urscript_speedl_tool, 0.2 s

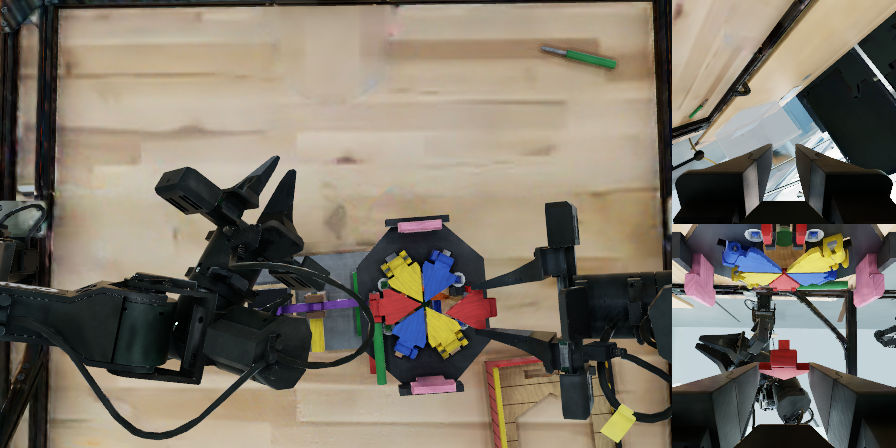R 123 601 -49, -91 41 -6, 7 0 -100, 37. L -78 628 85, 38 35 85, -64 -57 52, 19. Camera 870, -3 100 5, 100 3 0

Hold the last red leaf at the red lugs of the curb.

speedl(in_tool([0.076, 0.002, 0.048, 0.00, 0.00, 0.00]), a=5) # right
rq_move(255) # right
speedl(in_tool([0.000, 0.000, 0.000, 0.00, 0.00, 0.00]), a=5) # left
rq_move(191) # left
